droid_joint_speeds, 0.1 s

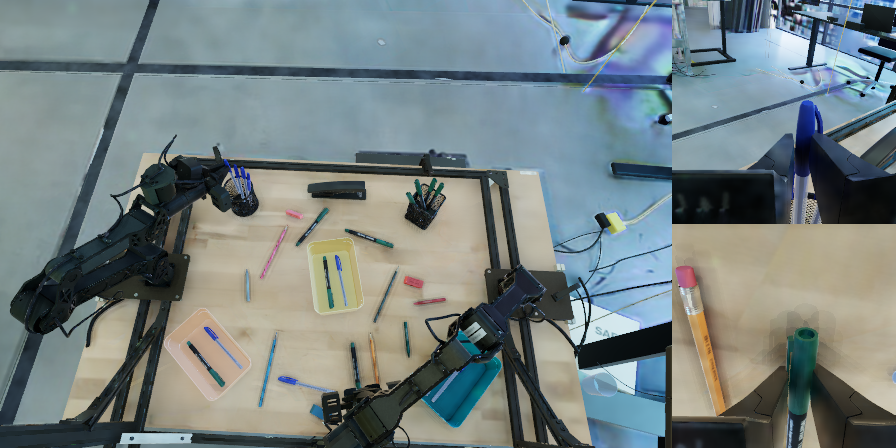R joints 41 145 124 -74 17 -61, -258 -70 20, 28 11 -95, -20 98 5, 11. L joints 63 40 10 17 10 -3, 242 292 181, 76 -61 -22, -61 -79 10, 8. Camera -298 -6 1039, 42 1 -91, 5 -100 1

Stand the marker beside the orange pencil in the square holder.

[0.02, -0.16, -0.05, 0.00, 0.01, 0.02, 1.00, 0.15, 0.28, -0.13, 0.37, 0.19, -0.08, 1.00]
